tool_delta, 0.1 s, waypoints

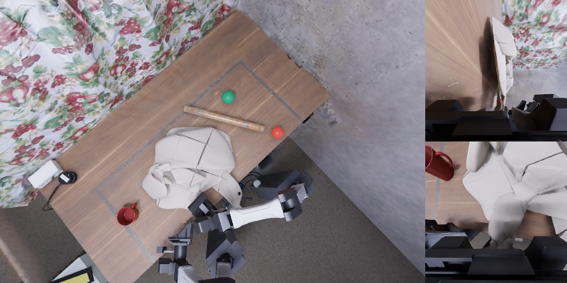R -28 1148 -152, -42 90 11, 67 23 71, 41. L -99 1153 -186, 1 21 98, -2 -98 21, 62. Camera 1230, 0 98 18, 100 0 0

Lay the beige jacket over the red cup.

R500500500499500501459 L500510515501500500502
